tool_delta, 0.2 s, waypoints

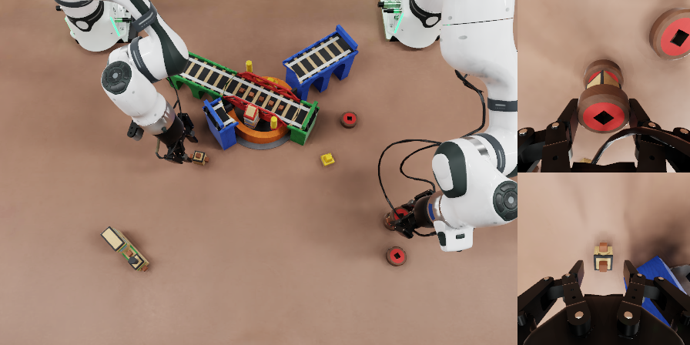R -209 993 416, 25 97 -6, 21 0 98, 58. L 361 989 221, -20 97 13, -61 -2 -79, 52. Camera 1059, -1 94 33, 100 1 0

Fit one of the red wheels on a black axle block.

R500500500500500500501 L507499498502502500460
